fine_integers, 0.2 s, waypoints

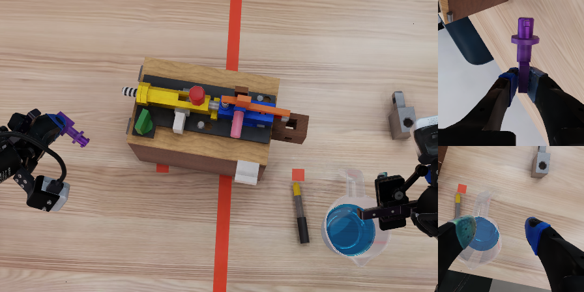R 261 -223 181, 48 7 -87, 22 -97 4, 49. L 327 242 104, 65 -44 -62, -37 53 -76, 8. Camera 128 1 819, 24 1 -97, 6 -100 0
26080,-22343,18126,-30083,-3494,-7871,4933,32707,24223,10351,-8949,22852,-9724,756

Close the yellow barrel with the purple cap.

26100,-22334,18203,-29991,-3450,-7994,5015,35289,22870,12351,-9974,18459,-12414,0
